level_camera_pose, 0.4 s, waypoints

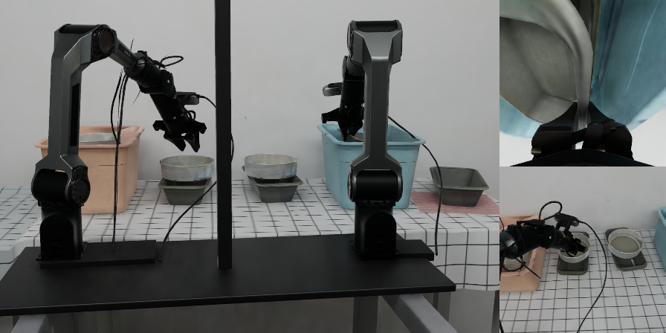R 259 243 1488, 4 81 59, -99 9 -6, 9. L -157 265 1450, 27 79 55, -90 1 43, 35. Camera 414, 0 22 98, 100 0 0
R565561622504581559401509494009 L461566612527579555410501543035

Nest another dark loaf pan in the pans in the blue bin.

R566569622499580560400502495000 L473572615532577556413500549036
